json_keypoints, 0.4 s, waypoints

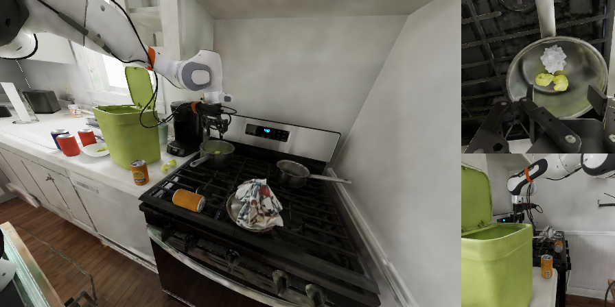R 698 -237 201, 15 -2 -99, 5 100 -2, 74. Camera 139 -589 438, 82 37 -44, 46 -88 10
{"arm": {"points": [679.9, -234.3, 319.4, 695.3, -284.3, 201.6, 700.2, -190.0, 200.0]}}

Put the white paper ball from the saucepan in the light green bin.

{"arm": {"points": [700.2, -240.4, 299.8, 718.2, -287.2, 181.1, 719.8, -193.4, 181.4]}}
